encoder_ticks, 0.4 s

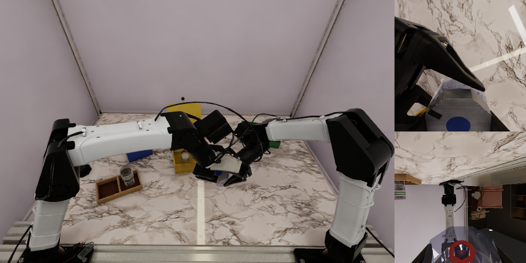R joints 33 110 73 -52 -67 92, 211 -85 130, -48 78 -39, -85 -52 1, 61. L joints -66 120 112 -53 3 49, 205 -75 161, 16 -46 -87, -87 35 -34, 58. Camera -163 4 643, 76 -1 -65, 0 -100 2
2423,3302,2880,1461,1288,3098,61,1294,3414,3322,1440,2085,2608,58

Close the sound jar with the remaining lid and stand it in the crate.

2426,3292,2892,1461,1233,3098,20,1302,3457,3334,1414,2100,2715,17
